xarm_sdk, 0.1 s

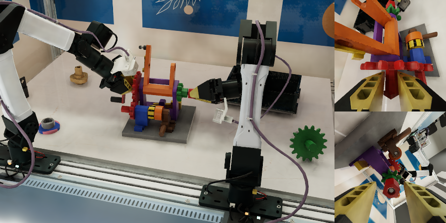R 317 -112 111, -20 96 -21, -82 -5 57, 54. L 300 85 122, 34 -65 -68, -92 -7 -39, 22. Camera -816 -344 756, 82 23 -52, 27 -96 0
right.set_servo_cartesian([317.3, -112.0, 111.2, 110.1, 53.0, -151.6])
right.set_gripper_position(498)
left.set_servo_cartesian([300.4, 85.3, 121.6, -149.9, -38.3, -105.7])
left.set_gripper_position(200)

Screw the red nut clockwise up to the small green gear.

right.set_servo_cartesian([321.0, -113.1, 117.6, 124.0, 64.7, -139.2])
right.set_gripper_position(506)
left.set_servo_cartesian([300.2, 85.5, 121.3, -149.9, -38.3, -105.7])
left.set_gripper_position(0)
